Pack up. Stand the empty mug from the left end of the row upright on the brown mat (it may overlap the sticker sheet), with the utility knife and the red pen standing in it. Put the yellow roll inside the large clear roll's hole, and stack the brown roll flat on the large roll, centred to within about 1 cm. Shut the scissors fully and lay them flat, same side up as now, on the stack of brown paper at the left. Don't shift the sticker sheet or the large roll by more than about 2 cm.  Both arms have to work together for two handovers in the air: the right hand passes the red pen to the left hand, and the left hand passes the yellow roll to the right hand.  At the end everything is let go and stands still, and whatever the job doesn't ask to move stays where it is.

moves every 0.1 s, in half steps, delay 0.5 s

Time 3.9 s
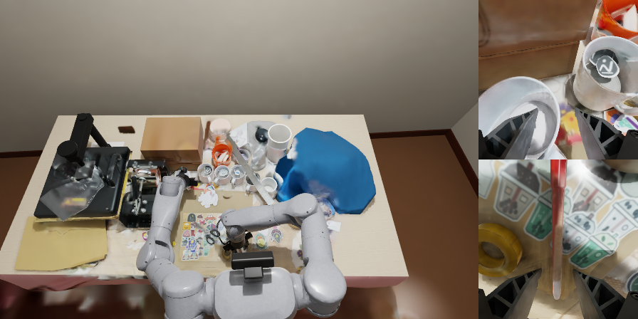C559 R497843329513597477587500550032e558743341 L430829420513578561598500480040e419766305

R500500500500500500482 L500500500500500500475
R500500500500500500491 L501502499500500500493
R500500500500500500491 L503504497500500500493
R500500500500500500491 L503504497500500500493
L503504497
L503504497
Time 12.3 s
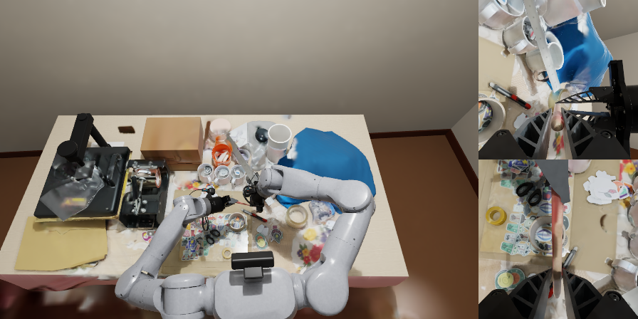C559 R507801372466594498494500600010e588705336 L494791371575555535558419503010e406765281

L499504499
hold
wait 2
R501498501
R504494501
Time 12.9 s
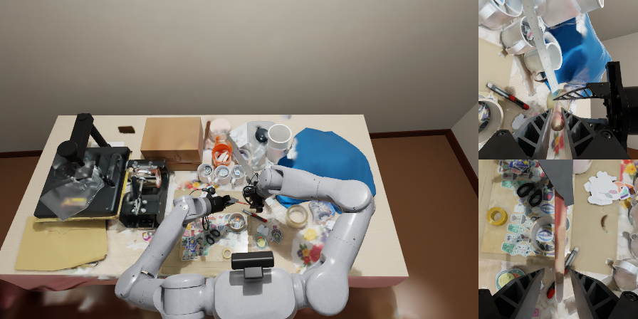C559 R507801372466594498494500600026e588705336 L494790371576554536557418503010e406765281

R506488503499504499500 L496498499
R507486504500508497500 L493496499
R500512511500522494500 L469488500500500503490
R493540516499534493500 L448482502499500507490e463454497
R483584514496542487500 L407484509500500520490e452432497
R479614521496550484500 L381484512500500528490
R476616510494542489500 L363492519500498537490
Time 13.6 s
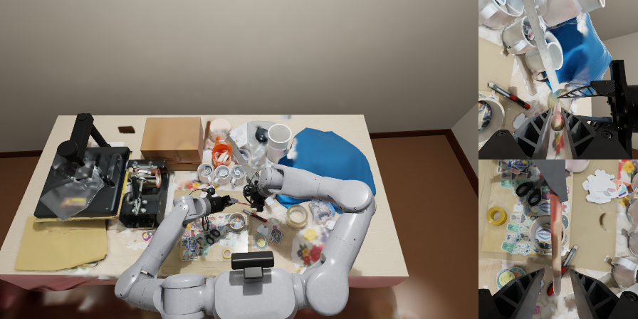C559 R508800372467594498496500600026e588706336 L494791371576555536558418503010e405764281

R477604503494534492500e439556521 L356500523499498544490
R486572497494520494500e451522516 L354500525499498544490
R494542500499506496500 L357500525499498541490
R496518501 L369500522499498538490e484452507
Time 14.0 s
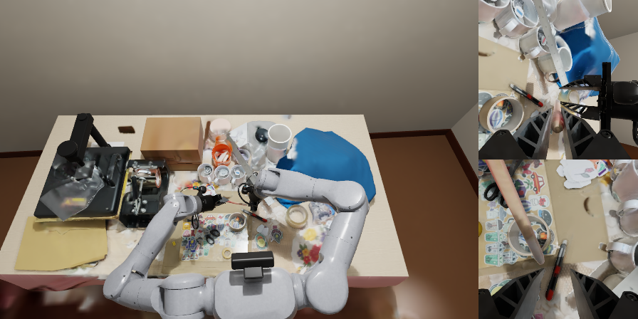C559 R507810378474596507524499597027e585712339 L480788371570562534565424504010e399756281

R500508497 L378500520499498535490e480430509
Re487482504 L410498514500500525490
Re484478504 L436496510500498517490
L473496504500500508490
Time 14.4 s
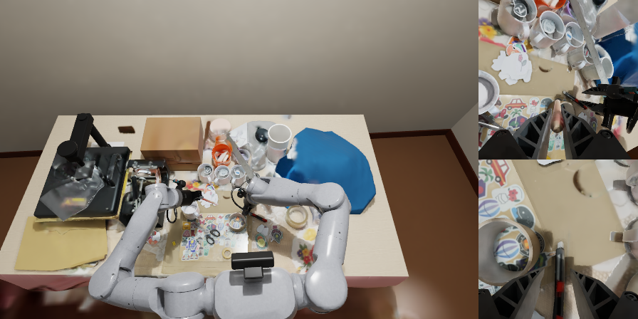C559 R503827379481598509544500590027e576723343 L451789374548581533585447505010e392744281

L492496503
hold
hold
hold
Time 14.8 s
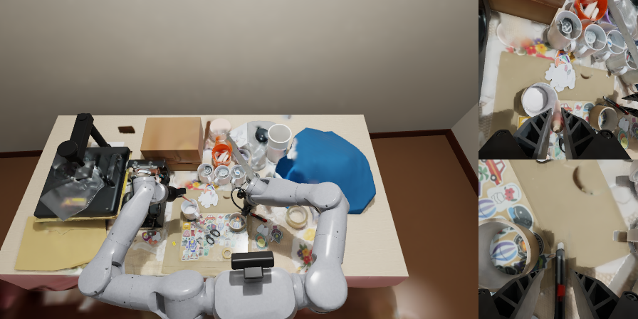C559 R503829379481598509545501589027e574723343 L430790377530590533594467505010e390733282

hold
hold
hold
hold
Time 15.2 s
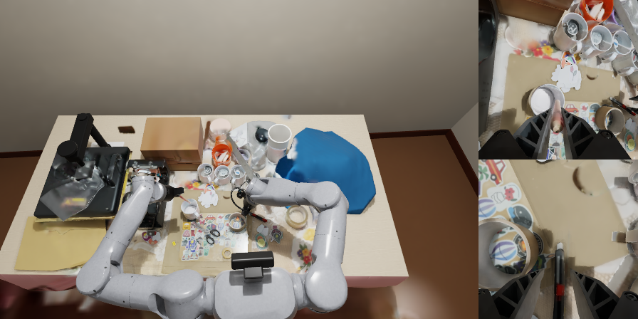C559 R503829379481598509544500590027e573722343 L428789378527590533595469505010e389731282

R499506501 L500512500
R499510501 L503522500
R501526501 L506550500
R503538503 L510570501
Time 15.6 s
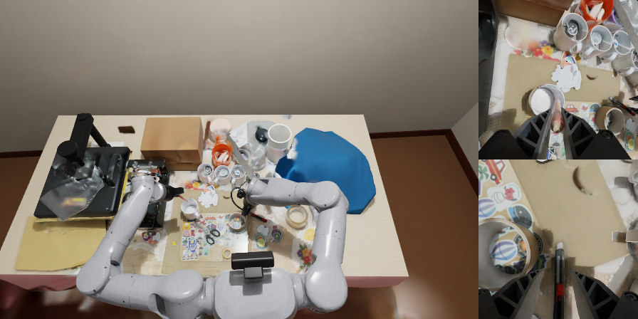C559 R503829379481598509544500590027e573721344 L428789378527590533595469505010e389731282

R504546501e476518504 L510584496
R501548501e475520503 L507584496
R501542501 L506572494e506512508
R501538499 L506558494e503506508
R501526499 L501534499
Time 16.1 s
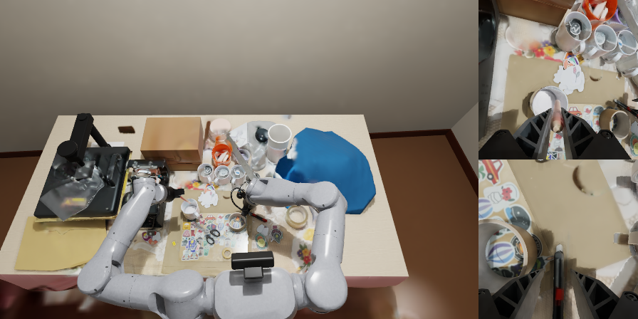C559 R503832380481598509544500590027e571723344 L428795379527590534595470505010e390733282

R501518499 L503520500
R500508500 L506510500
R503504500 L504506499
L504502499
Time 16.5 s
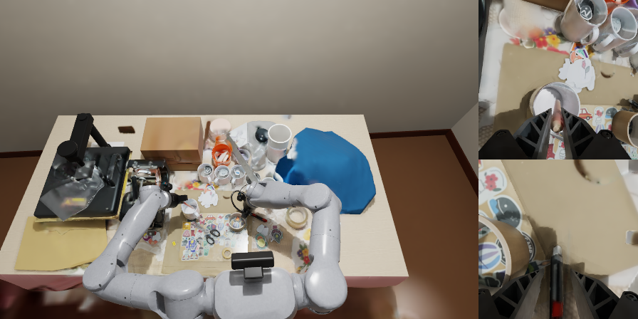C559 R503840380481598509544500590027e568727344 L429810378527590533595469505010e391737283

L504502499
L504502499
L504502499
L504502499
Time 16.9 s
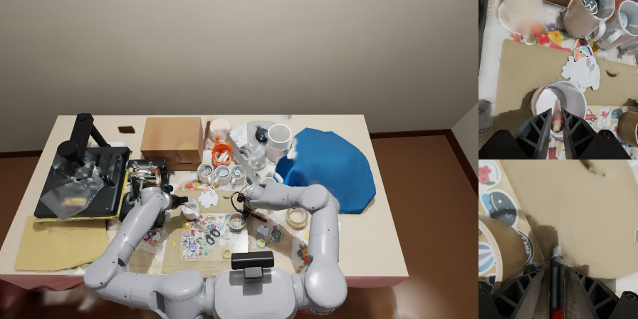C559 R503843380481598509544501590027e567729344 L429814378527590533595470505010e391737284

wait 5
L500500500500500500524
L500500500500500500524
L500500500500500500518
hold
hold
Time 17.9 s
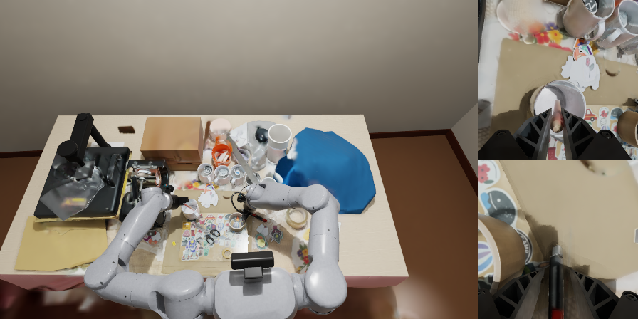C559 R503843380481598509544500590027e567729344 L429814378527590533595469505010e391737284

hold
hold
hold
hold
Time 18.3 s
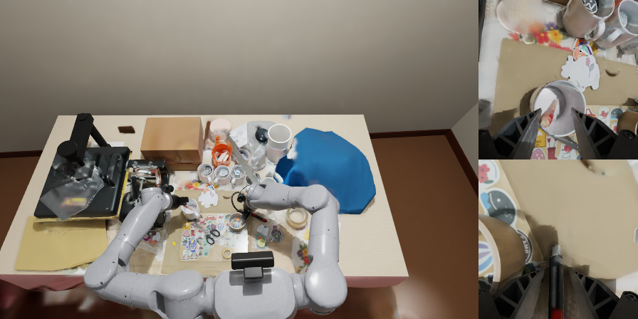C559 R503843380481598509544500590027e567729344 L429814378527590533595469505033e391737284

L499488501
L497476500
L497454497
L497442489500500503500
L517452466497500506500
L534466446493500507500
L559490418490504510500
L570504404490504513500
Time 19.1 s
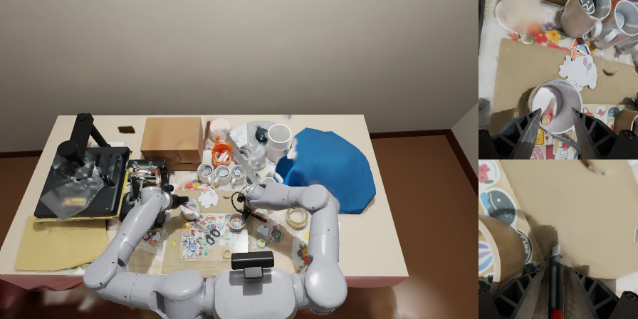C559 R503843380481598509544500590027e567729344 L430811378528591532595469505033e391736284

L580514391486504511537
L580514391486504511537
L586510399484506513523
L594508408484506513505
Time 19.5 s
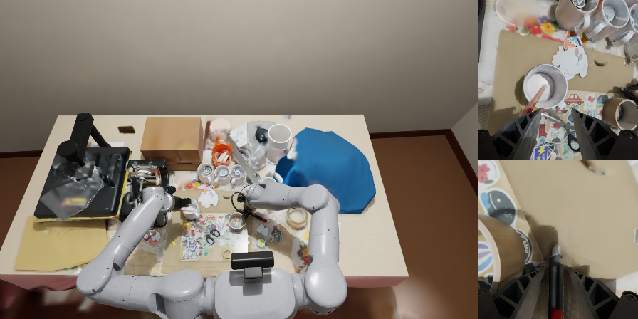C559 R503843380481598509544500590027e567729344 L435803369524593528596473507033e389732280

L606502422484506513500
L614500427482506513500
L609514442484508510500
L595532450487508507500
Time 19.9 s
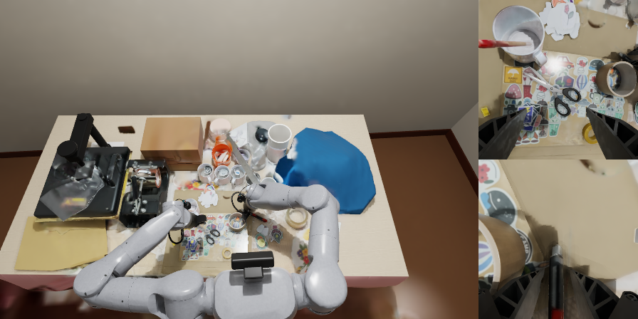C559 R503843380481598509544500590027e567729344 L450806348515597519598483508067e389732279

L554564472493504510500
L530590487496504507500e537518542
L514598489e523516520
L499592499
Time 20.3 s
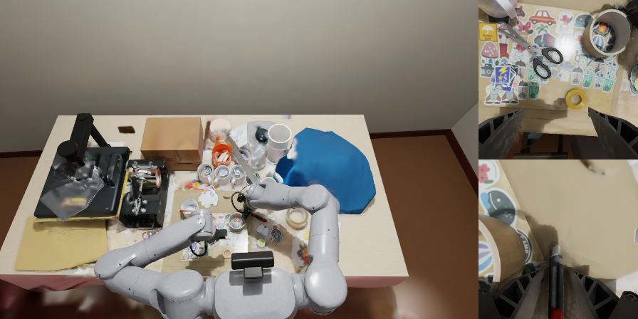C559 R503843380481598509544500590027e567729344 L470808331505600506600495508069e396743293

L496564499
L496540496
L499518501
L499506501e500490508
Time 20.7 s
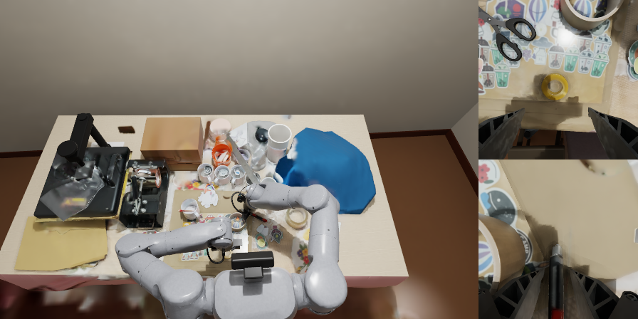C559 R503843380481598509544500590027e567729344 L481822325501600500600499506069e405748306

Le500488508
L499500507
L500500503
hold
